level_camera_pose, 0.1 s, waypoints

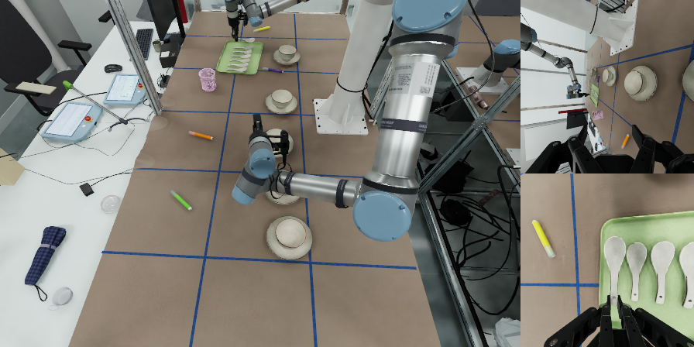R -164 967 1806, 5 98 19, -12 20 -97, 16. L -13 745 727, -7 45 89, 4 89 -45, 87. Camera 1016, 0 82 57, 100 0 0
R459742702505598519488520403016 L497686432493545589504589455087

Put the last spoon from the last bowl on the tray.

R458748702505597523488523403000 L497686432493544589504590456088
